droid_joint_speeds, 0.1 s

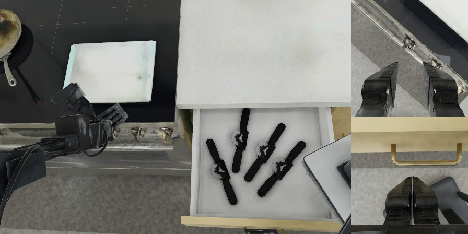R joints 112 62 25 140 -32 -2, -36 -48 -94, 42 -22 -88, -46 -89 0, 0. L joints -29 26 37 85 20 -121, 383 167 84, 48 11 -87, 24 -97 2, 34. Camera 2 3 850, 39 -2 -92, -42 -90 -16

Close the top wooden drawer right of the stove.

[-0.24, 0.00, 0.21, -0.47, 0.12, 0.29, 1.00, 0.00, 0.00, 0.00, 0.00, 0.00, 0.00, 0.48]
